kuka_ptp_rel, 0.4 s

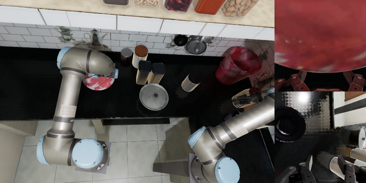R joints 35 -40 78 -94 -71 -243, 511 -649 187, -7 63 -77, -4 77 63, 65. L joints 92 -17 80 -182 -87 -187, 791 484 6, 45 8 -89, -18 98 0, 88. Camera -36 190 1173, 45 -7 -89, 11 -98 13

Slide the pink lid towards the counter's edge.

R: PTP_REL {A1 6.17, A2 -0.80, A3 3.04, A4 4.43, A5 8.63, A6 11.22}
R: GRIP(65.4)
L: PTP_REL {A1 -0.70, A2 -2.60, A3 9.60, A4 -6.96, A5 0.34, A6 -0.61}
L: GRIP(87.4)
